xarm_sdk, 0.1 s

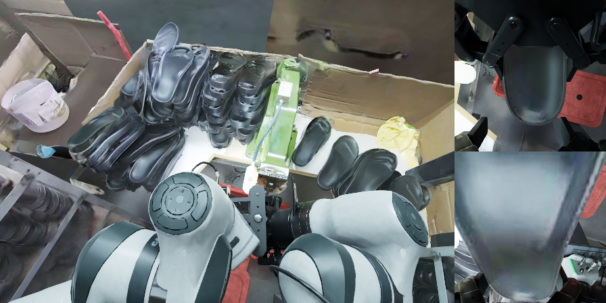R 242 -28 310, -6 50 -86, -99 -14 -1, 80. L 246 34 324, 8 -13 -99, -99 -15 -5, 89. Camera 175 19 923, 40 7 -91, 18 -98 0
right.set_servo_cartesian([242.0, -27.6, 310.3, -179.3, 30.2, -81.8])
right.set_gripper_position(758)
left.set_servo_cartesian([245.8, 33.9, 323.8, -176.8, -8.1, -81.5])
left.set_gripper_position(850)

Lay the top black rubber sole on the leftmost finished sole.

right.set_servo_cartesian([239.4, -58.8, 306.6, -179.5, 29.2, -79.4])
right.set_gripper_position(379)
left.set_servo_cartesian([269.3, 60.2, 339.6, -180.6, -3.9, -81.2])
left.set_gripper_position(849)
